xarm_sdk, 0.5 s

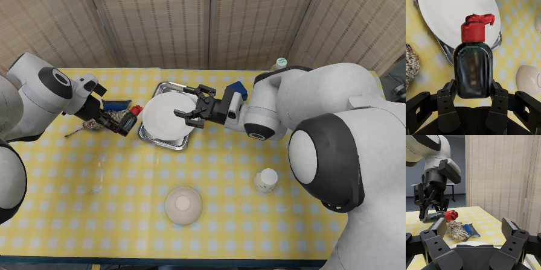R 566 35 165, 33 94 0, 94 -33 -1, 80. L 498 238 110, -17 -55 -82, -65 -56 52, 47. Camera 126 -22 898, 40 -1 -92, -3 -100 0
right.set_servo_cartesian([565.8, 35.2, 165.4, -99.9, -89.6, -9.6])
right.set_gripper_position(799)
left.set_servo_cartesian([497.7, 237.9, 110.2, 147.7, -15.1, -39.7])
left.set_gripper_position(471)

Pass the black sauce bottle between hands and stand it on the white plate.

right.set_servo_cartesian([565.9, 35.2, 165.3, -93.2, -89.6, -16.4])
right.set_gripper_position(800)
left.set_servo_cartesian([536.7, 200.3, 125.7, 142.6, -35.2, -55.2])
left.set_gripper_position(72)
